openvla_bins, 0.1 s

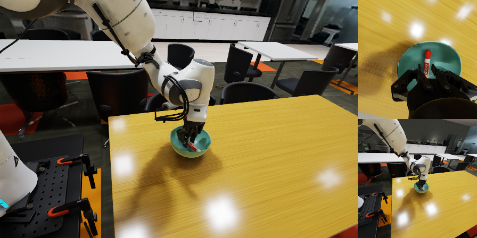R 41 99 764, -10 81 58, 74 -33 58, 42. Camera 562, 10 -80 -59

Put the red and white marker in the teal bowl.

128 126 127 128 128 128 126
